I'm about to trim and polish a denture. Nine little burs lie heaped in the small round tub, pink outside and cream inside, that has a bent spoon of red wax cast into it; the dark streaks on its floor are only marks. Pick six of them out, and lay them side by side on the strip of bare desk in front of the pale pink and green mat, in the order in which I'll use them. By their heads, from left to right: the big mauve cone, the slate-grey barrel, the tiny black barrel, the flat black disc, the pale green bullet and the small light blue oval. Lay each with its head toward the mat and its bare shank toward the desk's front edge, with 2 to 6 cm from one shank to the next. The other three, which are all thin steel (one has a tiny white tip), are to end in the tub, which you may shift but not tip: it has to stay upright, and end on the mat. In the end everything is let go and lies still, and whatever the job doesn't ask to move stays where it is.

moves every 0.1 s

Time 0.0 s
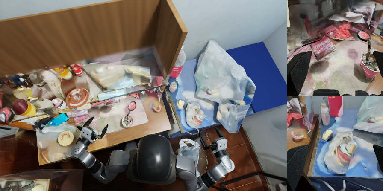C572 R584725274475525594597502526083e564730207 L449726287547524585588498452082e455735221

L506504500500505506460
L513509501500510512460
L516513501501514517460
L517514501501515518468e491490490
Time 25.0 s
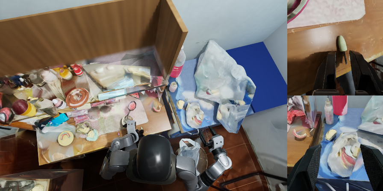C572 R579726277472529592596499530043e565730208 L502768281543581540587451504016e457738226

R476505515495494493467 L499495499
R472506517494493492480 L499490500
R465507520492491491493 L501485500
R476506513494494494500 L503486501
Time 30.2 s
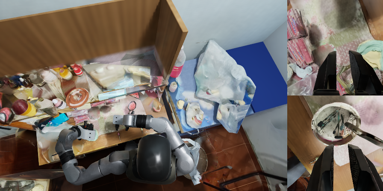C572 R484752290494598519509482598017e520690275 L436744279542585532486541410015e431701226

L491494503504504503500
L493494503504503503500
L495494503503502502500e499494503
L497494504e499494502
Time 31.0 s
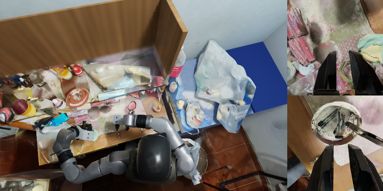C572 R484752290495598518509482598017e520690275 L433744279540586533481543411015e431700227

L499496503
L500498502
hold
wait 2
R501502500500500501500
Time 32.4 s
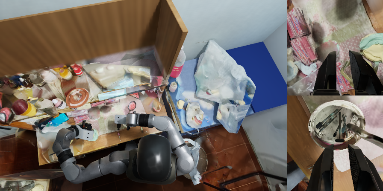C572 R484756291490598517510484598017e523693277 L433743280541585533481543412015e431700228

R499507502
R498507501
R498505501
R499505501
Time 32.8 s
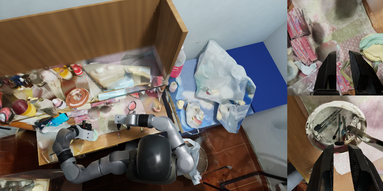C572 R484758291490598517510484598017e522694277 L433743280541585533481543412015e431700228

R499507501
R499508501
R499506501
R499503501
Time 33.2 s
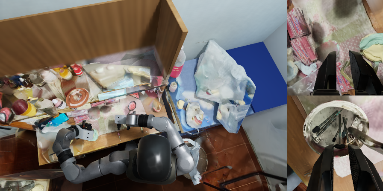C572 R484760291490598517510484598017e522695277 L433743280541585533481543412015e431700228

hold
hold
hold
R499501500500499500483
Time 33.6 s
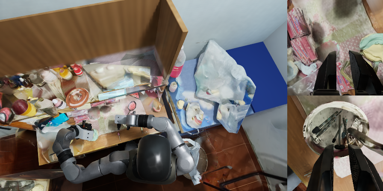C572 R484760291490598517510484598014e522695277 L433743280541585533481543412015e431700228

R500501500500500500483
R500501500500500500489
R500500500500500500489
R500500500500500500489
R500496500
R500492500
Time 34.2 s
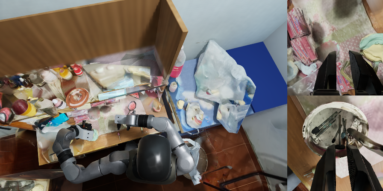C572 R484760292490598518510483598012e522695277 L433743280541585533481543412015e431700228

R500482499
R500474499
R500481496
R500492495
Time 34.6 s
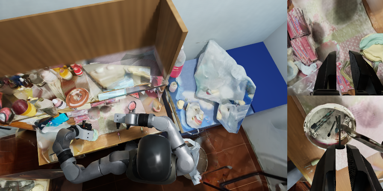C572 R484753292490598519509482598012e522691277 L433743280541585533481543412015e431700228

R500498496
R500498498
R500498498
R500498498
R500498499
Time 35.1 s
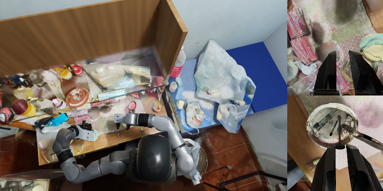C572 R484753292490598518509483598012e522691277 L433743280541585533481543412015e431700228

hold
hold
hold
hold
R503500495500498500490
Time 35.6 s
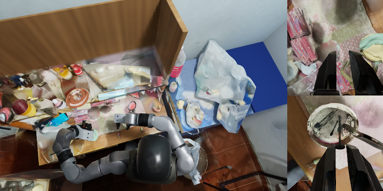C572 R484753292490598517509483598012e523691277 L433743280541585533481543412015e431700228

R506500491499497499490
R506502488498493498490
R505503488498490497490
R504502493501469495490
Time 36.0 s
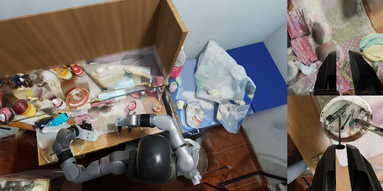C572 R486753287491599513498487599012e524689278 L433743280541585533481543412015e431700228

R502501500505449493490
R501501503507436492490
R501504501505433491490
R502504501505432491490
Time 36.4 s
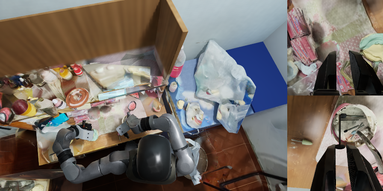C572 R486752287489599513432483572012e525682277 L433743280541585533481543412015e431700228

R502504500505431490490
R505507495502448492490e507502504
R508509491499465493490e507507505
R509510491498476495490
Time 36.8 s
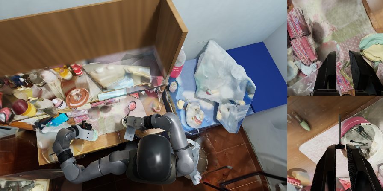C572 R487754285491599508404489526012e527681278 L433743280541585533481543412015e431700228

R507510490498477495490
R508513491497479495490
R507514491496479496490
R506515493496479496490
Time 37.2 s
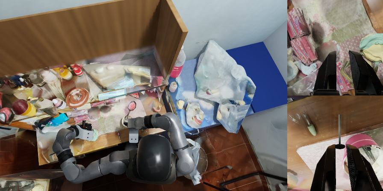C572 R490759281495600501400495498012e527684279 L433743280541585533481543412015e431700228

R505516495496479496490
R504516498497483497490
R503515501498488498490
R502512502499492499490
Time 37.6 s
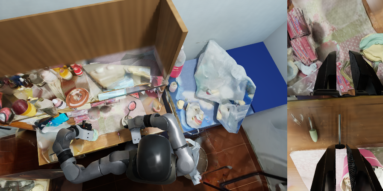C572 R491764280498600496402497480012e526688279 L433743280541585533481543412015e431700228

R501510502499494499490
R501508502500496499490
R501508501
R501508501
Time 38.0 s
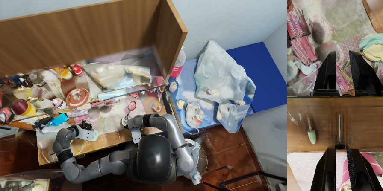C572 R491766280499600495403498476012e525691279 L433743280541585533481543412015e431700228

R501508501
R501508502e502509501
R501506501e503508501
R500503501
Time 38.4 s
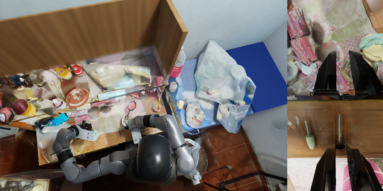C572 R491768279499600495403497475012e526693279 L433743280541585533481543412015e431700228

R500500503
R500500503
R500501502
hold
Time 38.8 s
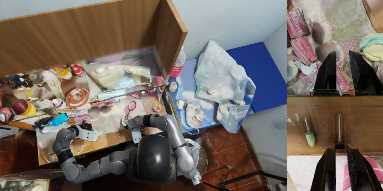C572 R491768280499600496403498476012e526693279 L433743280541585533481543412015e431700228

hold
hold
hold
R500500499500500500514
R500499499500500500505
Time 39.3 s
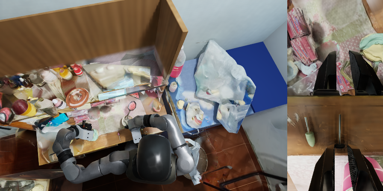C572 R491768280499600496403498475017e526693279 L433743280541585533481543412015e431700228

R500491500
R499483501
R498479501499505505500
R497480498498511511500
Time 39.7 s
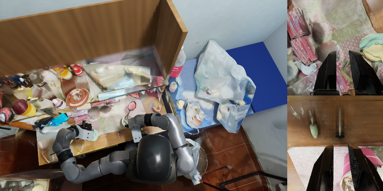C572 R491763282496600497403495478017e528689280 L433743280541585533481543412015e431700228

R496481498498515515500
R495481498498515516500
R494482499497516516500
R493482501496516517500
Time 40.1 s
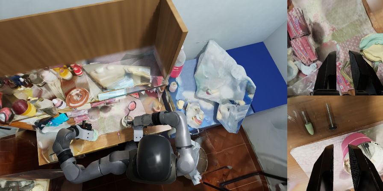C572 R490757282476597497403476497017e537685282 L433743280541585533481543412015e431700228

R491482502495516517500e526501503
R491483503494515517500e526505503
R488484505494515518500
R487485508494515518500
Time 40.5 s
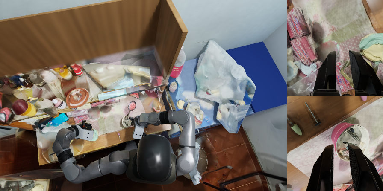C572 R488752285457590498411458518017e546686283 L433743280540585533481543412015e431700228

R486492509493514516500
R485497510493513514500
R489498508484529509500
R494496504473544505500
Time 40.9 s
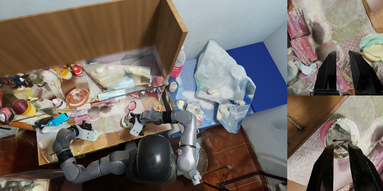C572 R485752288444583499427452547017e549692283 L433743280540585533481543412015e431700228

R497495500466554502500
R498495499463556501500e503524499
R499496498463556500500e500529498
R499494498463556500500
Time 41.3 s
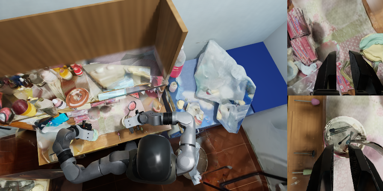C572 R484752288444583501480485597017e550701282 L433743280540585533481543412015e431700228

R500493500464556500500
R500493498463555500500
R499495499476537494500
R497495499488518488500e474501500
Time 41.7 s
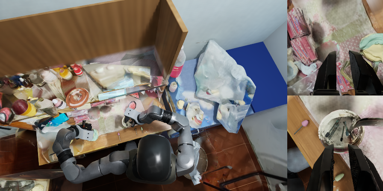C572 R484752290451587504539518591017e546709280 L433743280540585533481543412015e431700228

R498499501497507484500e469492501
R499502501498506484500
R501503502499506483500
R500504499499506483500
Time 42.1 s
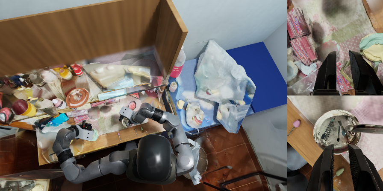C572 R483753291467594506548511587017e536706280 L433743280540585533481543412015e431700228

R501503498498504489500
R501504498498503493500
R500503499500502495500
R498504498500501494500
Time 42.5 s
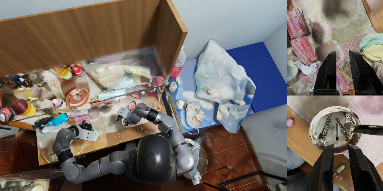C572 R483755291480598507553505584017e529704279 L433743280540585533481543412015e431700228

R498504498500501494500
R499503500500500496500e489502495
R501501500e495504497
hold
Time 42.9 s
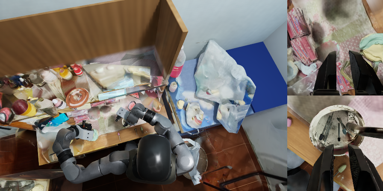C572 R483757290485599506555503583017e525705277 L433743280540585533481543412015e431700228

R499498501
R498498500
hold
R499499499
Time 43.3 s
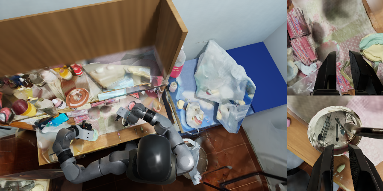C572 R483756290485599506555503584017e525704277 L433743280540585533481543412015e431700228

hold
hold
hold
hold
R499502499501500499492
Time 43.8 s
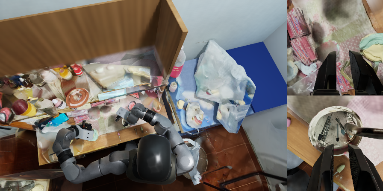C572 R483756290485599507554502584015e525704277 L433743280540585533481543412015e431700228

R498504499501500497492
R498506500501500496500
R500506503501501496500
R502507505501502497500
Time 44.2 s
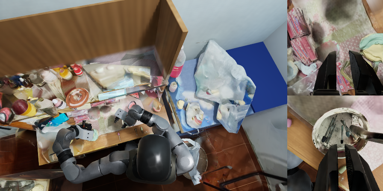C572 R482758289488599507553500585008e522703275 L433743280540585533481543412015e431700228

R502507504
R501507504
R501507503502501498500
R501507503
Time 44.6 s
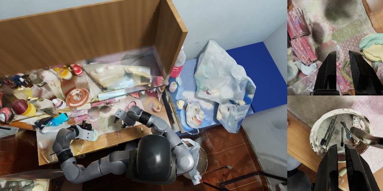C572 R482760289489599507553500585008e521703274 L433743280540585533481543412015e431700228

R501507504
R502506505
R502505504
R500500500500500500500
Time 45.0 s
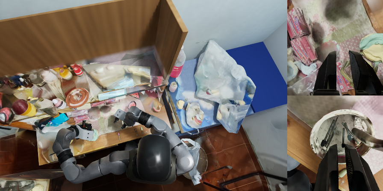C572 R481760289490599507552499585008e520703274 L433743280540585533481543412015e431700228

hold
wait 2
R502501503501501500500
R503502504501502500500
R503503504
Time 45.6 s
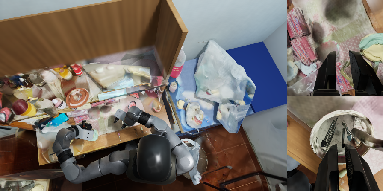C572 R481760289489599507552499585008e520703274 L433743280540585533481543412015e431700228

R503503504
R502504504
R502505504
R500500500500500500500
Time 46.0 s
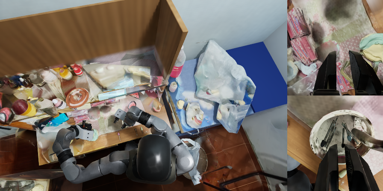C572 R481760289489599507552500585008e520703274 L433743280540585533481543412015e431700228

R500500500
hold
hold
hold
R501499500
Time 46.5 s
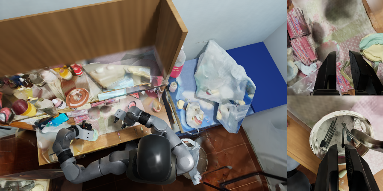C572 R481760289489599507552500585008e520703274 L433743280540585533481543412015e431700228

R501497500
R502497502
R502498503
R502499504
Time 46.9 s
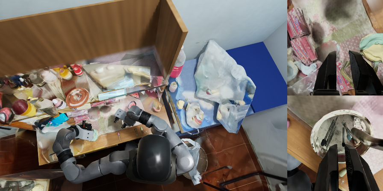C572 R481760289488599506553501585008e521702275 L433743280540585533481543412015e431700228

R503500504
R502502505
R501504504
R501505504
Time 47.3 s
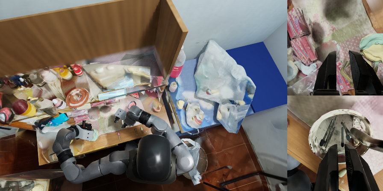C572 R482760290488599505552502585008e520702274 L433743280540585533481543412015e431700228

R501505504
R501505504
R500500500500500500500
hold
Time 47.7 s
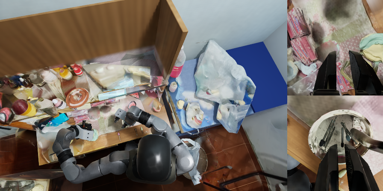C572 R482760290488599505552502586008e520702274 L433743280540585533481543412015e431700228

hold
hold
hold
R501499500
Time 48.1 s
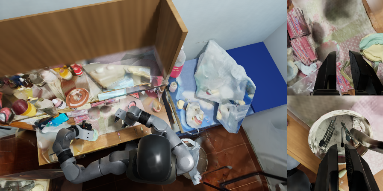C572 R482760290488599505552501586008e520702274 L433743280540585533481543412015e431700228

R501498501
R501498502501501500500
R501498503502501499500
R501499502
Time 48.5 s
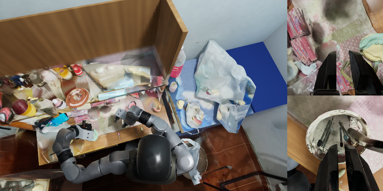C572 R482760290489599507553500585008e521702275 L433743280540585533481543412015e431700228

hold
hold
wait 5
R500499501
R501499503
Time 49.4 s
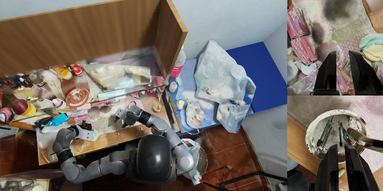C572 R482760290489599507553500585008e521702275 L433743280540585533481543412015e431700228

R502500503
R503502504
R503502504
R502503503
